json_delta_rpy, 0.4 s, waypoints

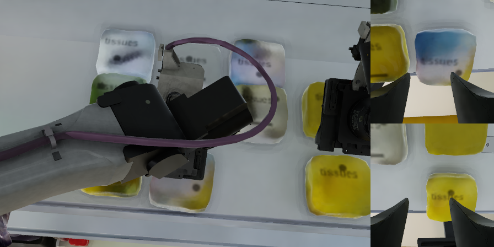R 241 -249 142, 46 -1 -89, -6 -100 -2, 55. L 206 13 118, 42 -4 -91, -11 -99 0, 55. Camera 18 9 705, 39 -3 -92, 2 -100 4

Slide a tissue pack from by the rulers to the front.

{"right": {"position": {"x": -34.4, "y": -26.3, "z": -25.4}, "rotation": {"roll": -1.0, "pitch": 3.4, "yaw": 1.3}, "grip": 0.64}, "left": {"position": {"x": -2.8, "y": -18.3, "z": -8.9}, "rotation": {"roll": -0.1, "pitch": -0.1, "yaw": 1.4}, "grip": 0.64}}
